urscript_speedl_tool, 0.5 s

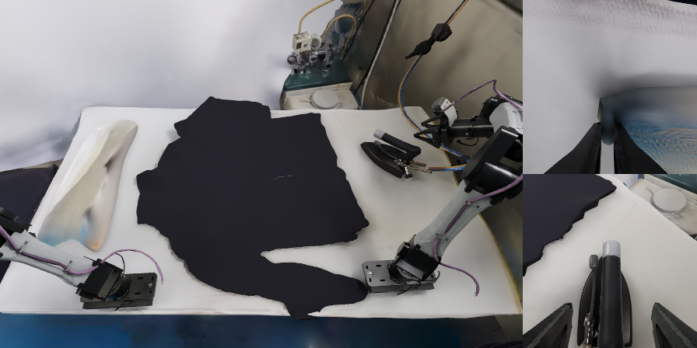R 529 682 594, -62 62 49, 63 1 78, 58. L -691 842 243, 6 100 -1, -9 1 100, 9. Camera 869, 0 85 53, 100 -1 0

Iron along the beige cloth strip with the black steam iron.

speedl(in_tool([-0.001, 0.001, -0.001, 0.00, -0.01, 0.00]), a=5) # right
rq_move(90) # right
speedl(in_tool([0.000, 0.000, 0.000, 0.00, 0.00, -0.01]), a=5) # left
rq_move(254) # left
